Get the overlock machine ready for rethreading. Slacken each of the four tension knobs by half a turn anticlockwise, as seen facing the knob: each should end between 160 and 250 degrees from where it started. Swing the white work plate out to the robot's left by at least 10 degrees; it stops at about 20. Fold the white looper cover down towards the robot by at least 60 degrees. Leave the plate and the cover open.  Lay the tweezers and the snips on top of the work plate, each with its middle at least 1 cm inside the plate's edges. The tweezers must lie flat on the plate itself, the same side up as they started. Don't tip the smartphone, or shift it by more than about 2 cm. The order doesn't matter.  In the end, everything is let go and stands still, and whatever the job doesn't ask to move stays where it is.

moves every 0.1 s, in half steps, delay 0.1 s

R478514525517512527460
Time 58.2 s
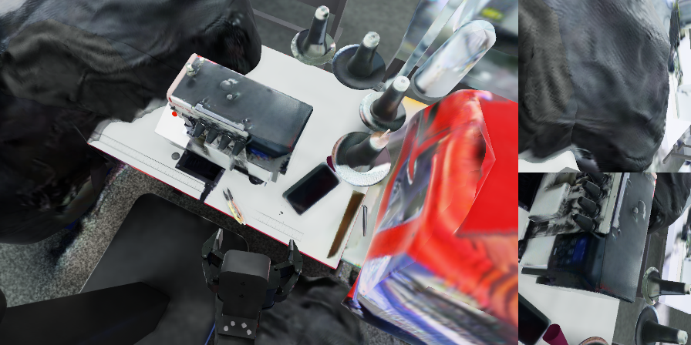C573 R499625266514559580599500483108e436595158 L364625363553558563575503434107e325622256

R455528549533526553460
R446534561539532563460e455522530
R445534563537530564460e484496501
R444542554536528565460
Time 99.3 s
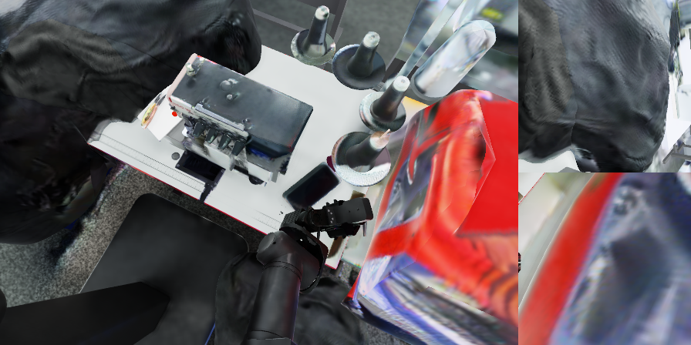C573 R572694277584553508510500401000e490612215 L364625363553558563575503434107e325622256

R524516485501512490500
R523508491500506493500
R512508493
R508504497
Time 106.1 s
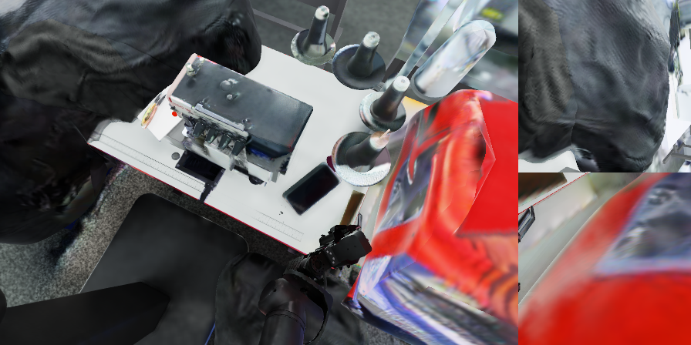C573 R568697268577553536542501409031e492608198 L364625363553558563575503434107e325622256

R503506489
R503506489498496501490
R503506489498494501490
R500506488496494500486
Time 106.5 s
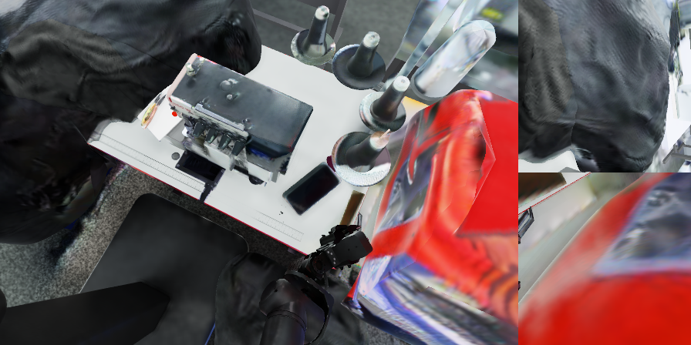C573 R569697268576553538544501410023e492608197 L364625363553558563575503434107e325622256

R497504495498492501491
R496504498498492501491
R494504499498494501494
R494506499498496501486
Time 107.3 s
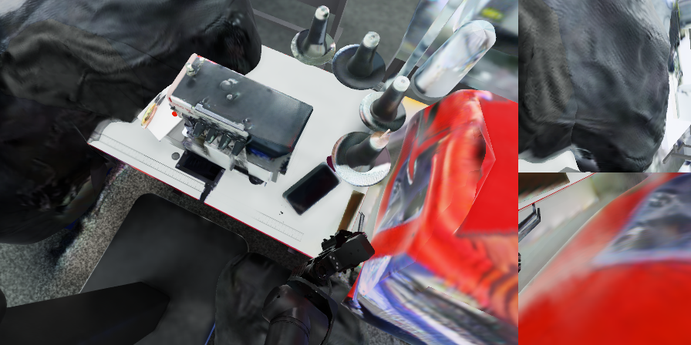C573 R569697267575553540548500412000e493607196 L364625363553558563575503434107e325622256

R494506499
R493500500
R490496499
R486488500
R483480499
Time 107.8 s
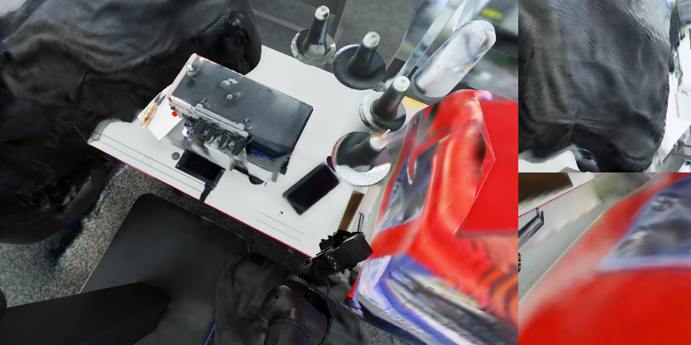C573 R566697267574554540548499412000e493605194 L364625363553558563575503434107e325622256

R471464499
R461452498
R477468500
R499484503
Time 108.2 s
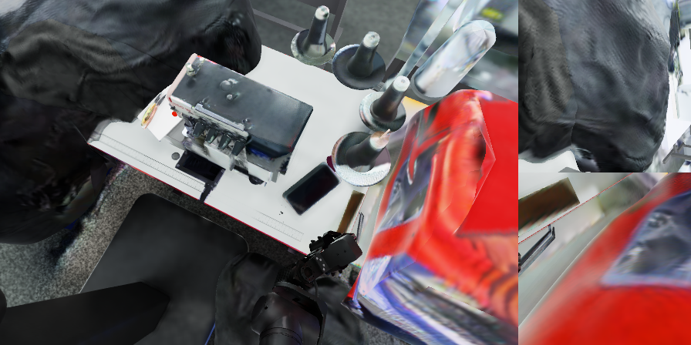C573 R559692266573555540548499413000e495602189 L364625363553558563575503434107e325622256

R511486503
R510486505
R510486505
R508490505
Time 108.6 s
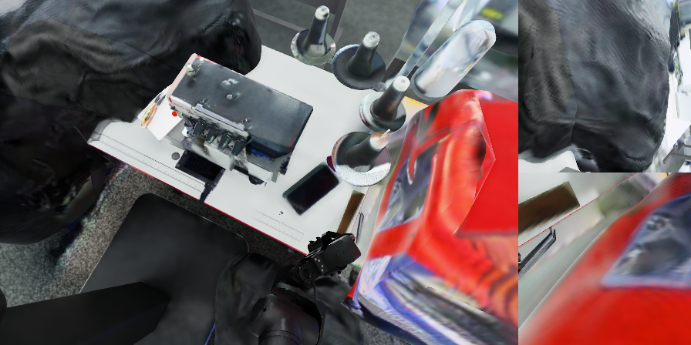C573 R559691266574554540548499412000e495601188 L364625363553558563575503434107e325622256

R507494503
R504496502
hold
hold
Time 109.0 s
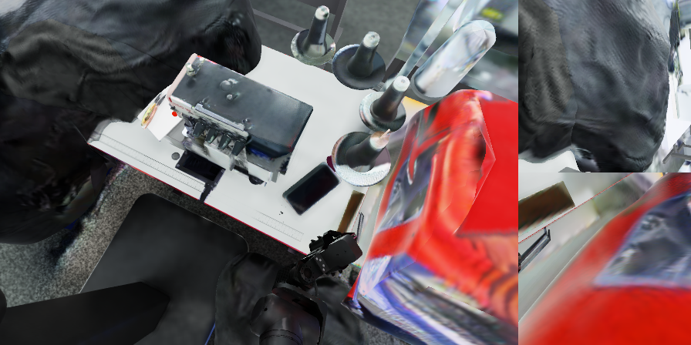C573 R560690266574553541548500412000e495602191 L364625363553558563575503434107e325622256

hold
R514508519495522510500
R529516539491546520500
R534512566498548520500
R537516564500546519500
R531516547500534512500
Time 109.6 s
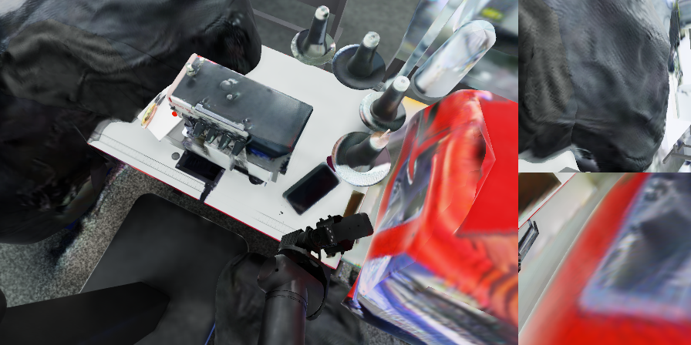C573 R566695273574566511516498401000e494607203 L364625363553558563575503434107e325622256

R522510536503520505500
R510514513500508504500
R506512506
R506510499
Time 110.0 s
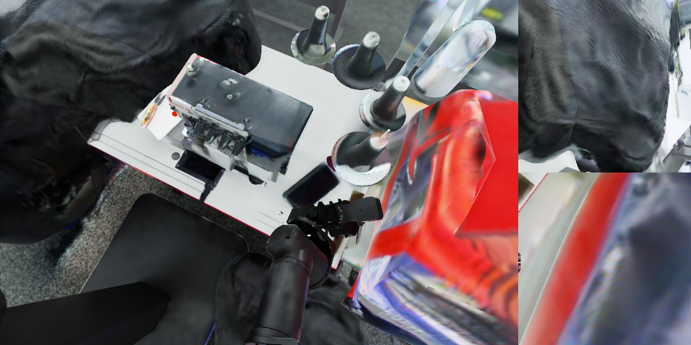C573 R570697278574568506508500400000e493610213 L364625363553558563575503434107e325622256

R502510499
R504508495
R505508490
R509506485
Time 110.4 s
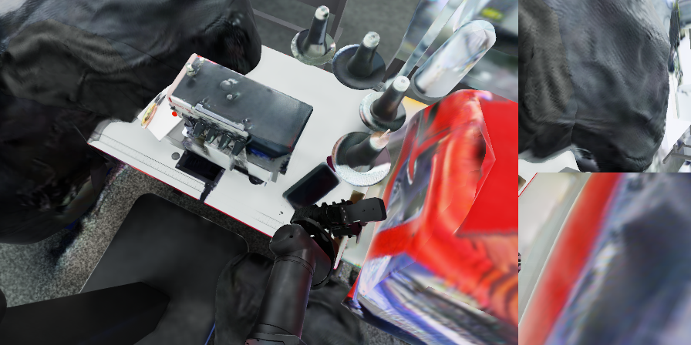C573 R572697278574567506508500400000e493610214 L364625363553558563575503434107e325622256

R512508481
R508508483e495504496
R505508485
R499508491
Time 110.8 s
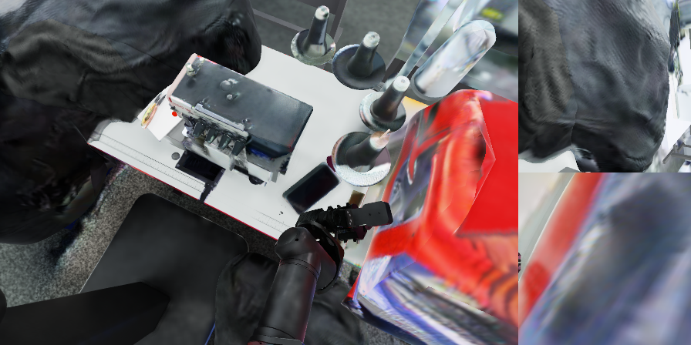C573 R575697275573568506508500400000e493610214 L364625363553558563575503434107e325622256

R497504495
R496504498
R496504498
R497504499
R497504499
R497502499
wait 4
R498496501
R497490502
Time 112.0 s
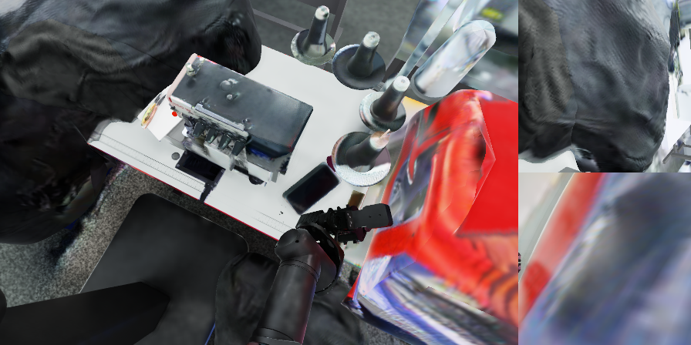C573 R574698275573568506508500400000e493610213 L364625363553558563575503434107e325622256

R491488505499506510500
R485490509499512522500
R487490517501516528500
R487492517503518531500
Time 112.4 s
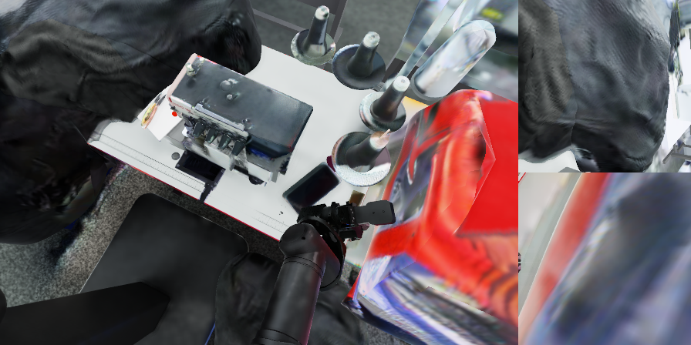C573 R570697275563578499500499400000e495609214 L364625363553558563575503434107e325622256

R497494514503510517500
R505500509
R502510503
R502510503
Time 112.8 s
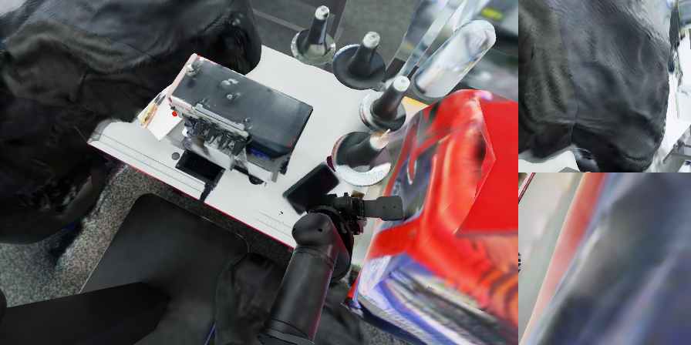C573 R570697277556583498496500400000e496608216 L364625363553558563575503434107e325622256

R501506502
R500506500
R499508498
R501510497
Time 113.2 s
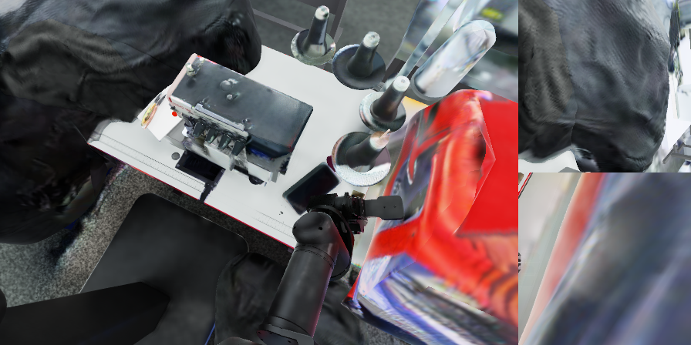C573 R571697278557582498496501400000e496608217 L364625363553558563575503434107e325622256

R501508494498498497500
R502508492497496492500
R503508489497492488500
R503508489498490485500
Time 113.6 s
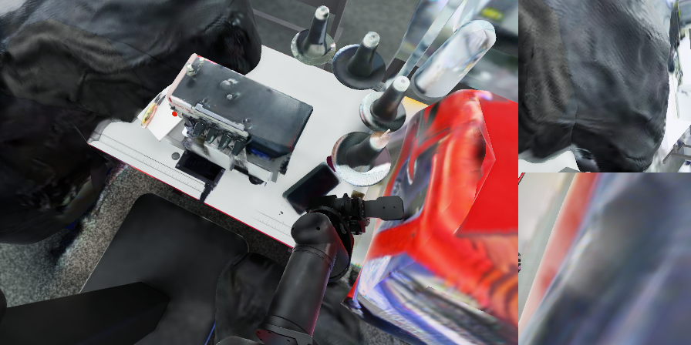C573 R573697277562578499498501400000e495608217 L364625363553558563575503434107e325622256

R498508489497494492500
R498508489497494492500
R503504493499492487500
R502504492500494488500
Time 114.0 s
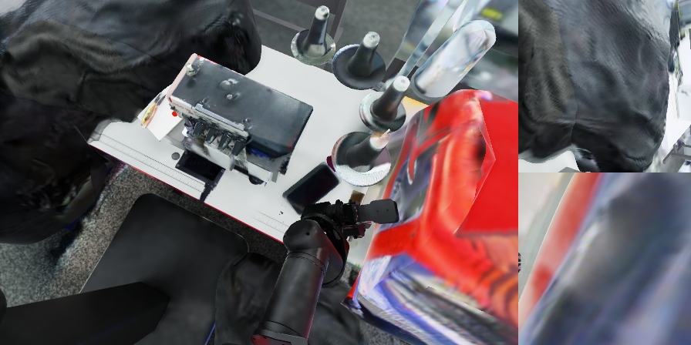C573 R574698276569573502503500400000e494609215 L364625363553558563575503434107e325622256

R503504493501494490500
R506502494500490486500
R501504494499494491500
R497506495
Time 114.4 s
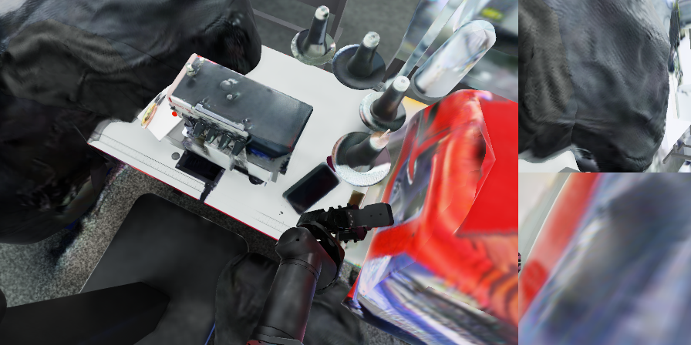C573 R574698275574567506508500400000e493610214 L364625363553558563575503434107e325622256

R499502498
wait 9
R499498498
R498496501
R494490501
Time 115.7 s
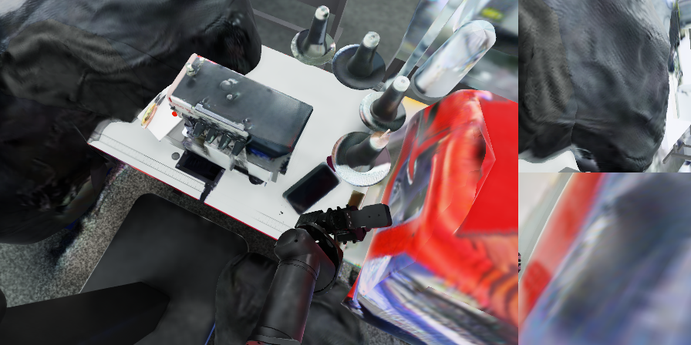C573 R574698274574567505508500400000e493610213 L364625363553558563575503434107e325622256

R492484503
R489478502501510502500
R486474500502520503500
R483476506505526504540
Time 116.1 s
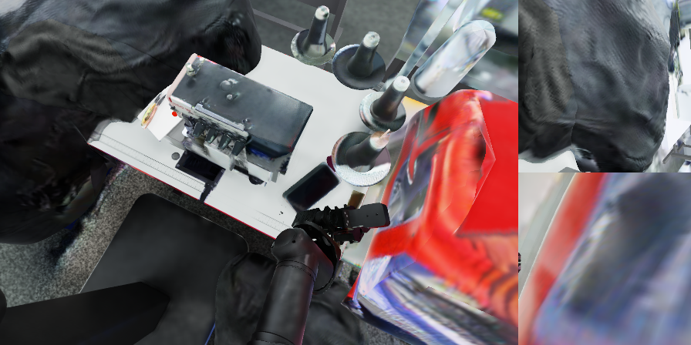C573 R571695273573569499500498400000e492611213 L364625363553558563575503434107e325622256

R482482504503530505540
R490488506504530502540
R500490507503528498540
R507498500502520499540
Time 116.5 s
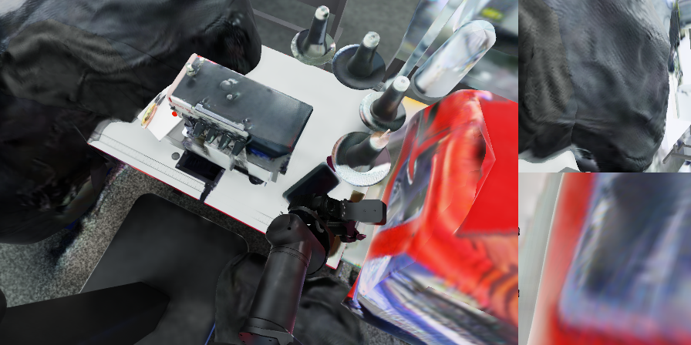C573 R568694272569570484479498402054e490612217 L364625363553558563575503434107e325622256

R514502503504514500540
R518504498503508498527
R514506500502502499513
R513504499
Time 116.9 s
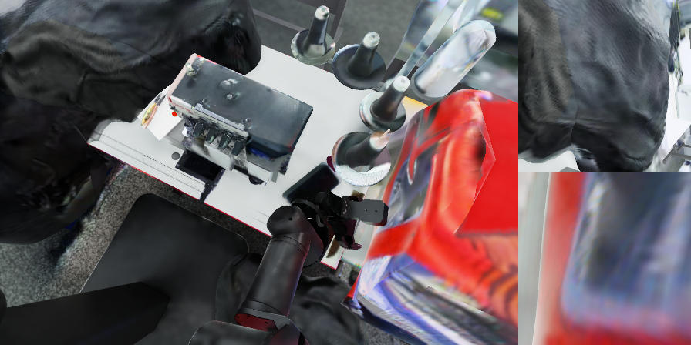C573 R570696271568570480474499404096e489613222 L364625363553558563575503434107e325622256

R511502503
R508502505
R508502505
R509502504
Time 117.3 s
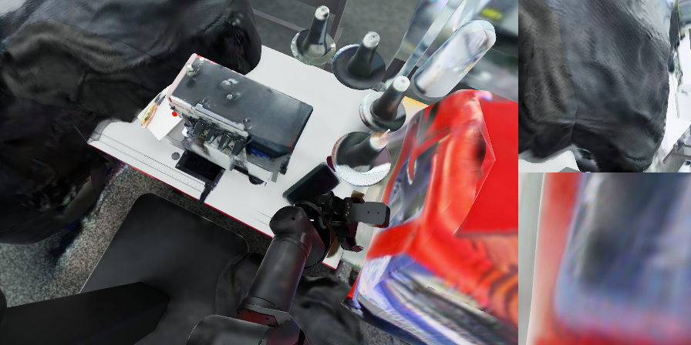C573 R571698271568570480473499404096e489613224 L364625363553558563575503434107e325622256

R509500504
R506498506
R504496507
R501496506
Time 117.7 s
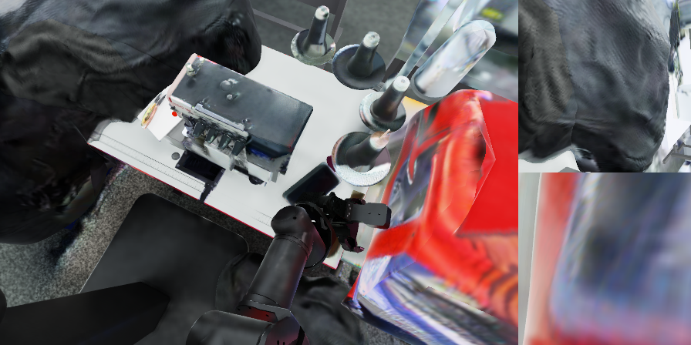C573 R572698270568570480473498404096e489613225 L364625363553558563575503434107e325622256

R503496505
R503494505
R503496505
R502496503
hold
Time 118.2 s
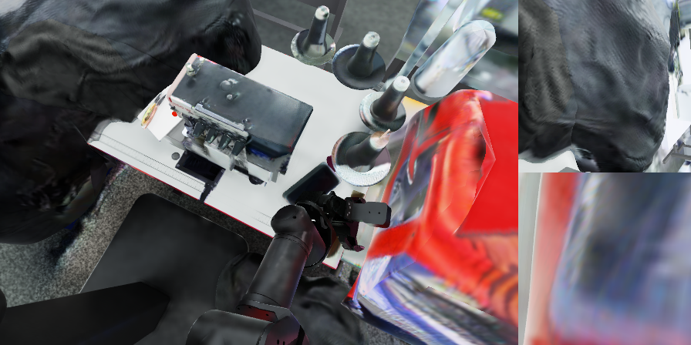C573 R572698271569570481474499404096e489613226 L364625363553558563575503434107e325622256

hold
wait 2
R498502497500514500500
R493506497500526500500
R488508507503528501500
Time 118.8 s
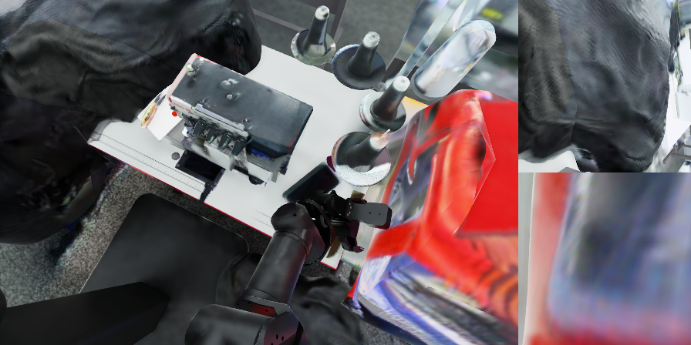C573 R571699270567570474465499406096e488612231 L364625363553558563575503434107e325622256

R488506507502526499500
R493506504500516500500
R497508507
R501506502
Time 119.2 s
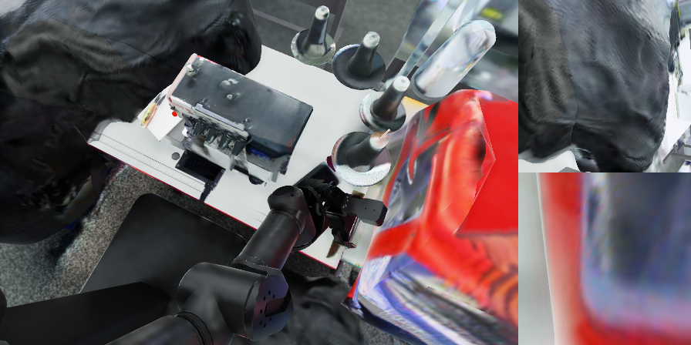C573 R570700271563570467454500411096e485610242 L364625363553558563575503434107e325622256

R498506501
R499502503500500500493
R500502500500500500493
R499500503500500500495
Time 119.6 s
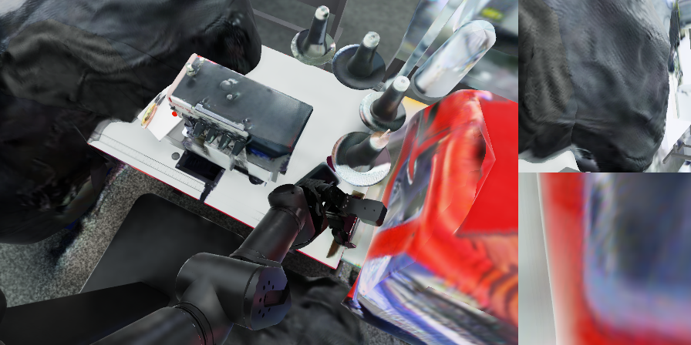C573 R570701271563570467454500411091e485609245 L364625363553558563575503434107e325622256

hold
hold
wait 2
R498500501
R500498500501500502494e502506485
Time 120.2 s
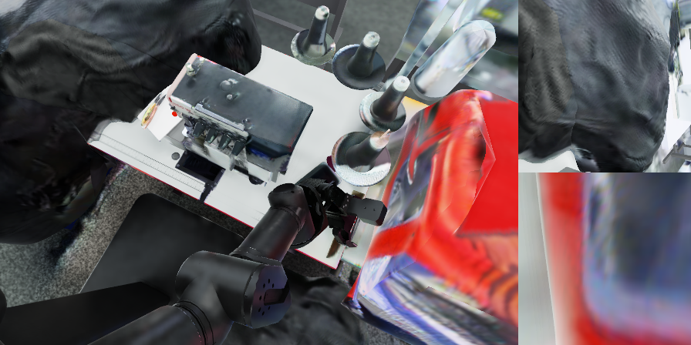C573 R570701271563570466454500411090e485609245 L364625363553558563575503434107e325622256

R500496500500500500494e503506482
R501498494500500500493
R501498497
R502500496500498500488
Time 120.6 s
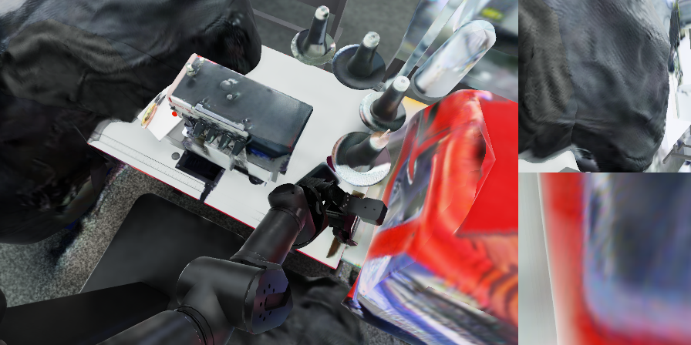C573 R570700271563570467454500411083e486610243 L364625363553558563575503434107e325622256

R501500497500500500490
R501502497500500500492
R501502497500500500492
R499502498498500501493
